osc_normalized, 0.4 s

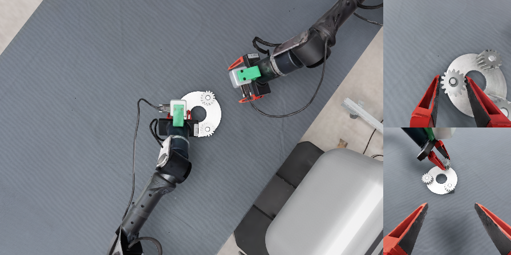R 338 -176 124, 38 51 -77, 80 -59 0, 86. L 425 -27 42, 34 -53 -77, -83 -56 1, 42. Camera 347 30 1037, 3 -4 -100, -81 -58 0

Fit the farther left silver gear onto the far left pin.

[0.000, 0.000, 0.000, 0.000, 0.000, 0.000, -1.00, -0.006, 0.006, -0.076, 0.000, 0.000, 0.000, 1.00]
